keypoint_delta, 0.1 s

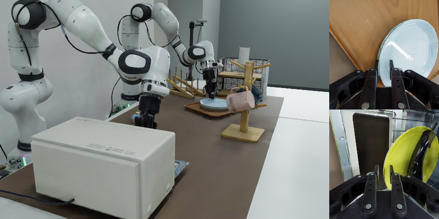R -76 435 989, -18 89 -43, -37 -46 -81, 24. L 281 494 1819, 9 91 -40, 21 -41 -89, 23. Camera 537, 0 30 95, 100 0 0

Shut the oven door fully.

R506486546489496486488484483 L491463513502505511500500503
